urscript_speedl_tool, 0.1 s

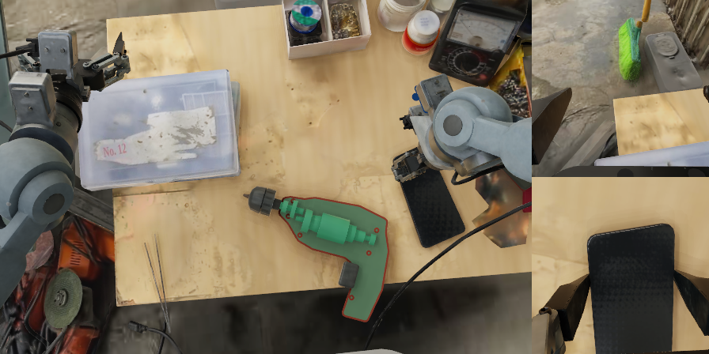R 260 1155 236, -1 100 -1, 94 1 33, 71. L -255 920 388, 3 55 84, 100 0 -4, 101. Camera 1168, 0 98 19, 100 0 0

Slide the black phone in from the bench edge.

speedl(in_tool([0.076, 0.016, 0.014, -0.01, -0.01, -0.11]), a=5) # right
rq_move(103) # right
speedl(in_tool([0.000, 0.000, 0.000, 0.00, 0.00, 0.00]), a=5) # left
rq_move(0) # left
